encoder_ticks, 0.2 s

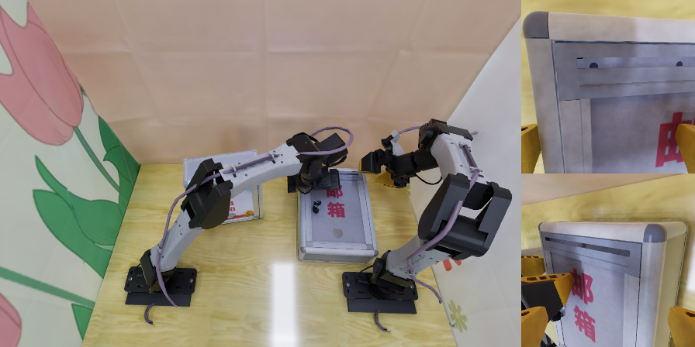R joints -18 91 69 -71 -39 -15, 285 -294 151, 17 62 -77, -2 -77 -63, 82. L joints -59 133 123 -63 -3 -59, 271 -135 100, 19 -22 -96, -2 -98 22, 94. Camera -163 1 873, 53 3 -85, 3 -100 -2
1839,3086,2836,1240,1601,1879,82,1372,3562,3445,1327,2017,1374,94

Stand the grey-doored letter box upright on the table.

1841,3085,2827,1251,1601,1884,81,1378,3550,3427,1339,2027,1399,94
